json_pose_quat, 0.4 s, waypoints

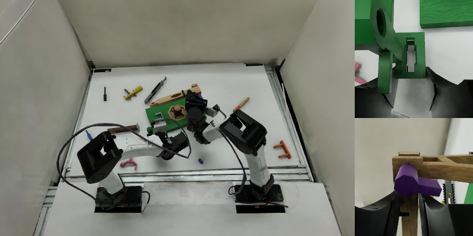R 442 -23 169, 99 -16 1, 1 -2 -100, 24. L 217 146 64, 66 36 -65, 34 -93 -17, 40. Camera -191 23 964, 53 2 -85, -1 -100 -3
{"right": {"position": [0.442, -0.023, 0.169], "rotation": [0.456, -0.461, 0.532, -0.545], "gripper": 0.024}, "left": {"position": [0.217, 0.146, 0.064], "rotation": [0.148, -0.901, -0.123, -0.388], "gripper": 0.040}}

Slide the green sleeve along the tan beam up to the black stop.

{"right": {"gripper": 0.000}, "left": {"position": [0.216, 0.180, 0.089], "rotation": [0.152, -0.961, -0.010, -0.233], "gripper": 0.000}}
